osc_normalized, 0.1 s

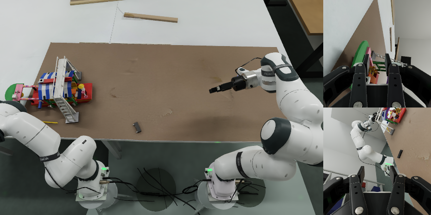R 350 -281 279, -23 96 -18, 43 -7 -90, 52. L 400 961 167, 80 -51 -31, 25 -18 95, 31. Camera -189 -7 1126, 46 -1 -89, 0 -100 2

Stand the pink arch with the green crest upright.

[0.000, 0.000, 0.000, 0.000, 0.000, 0.000, -0.18, -0.021, -0.006, -0.056, -0.011, -0.044, -0.021, 0.30]
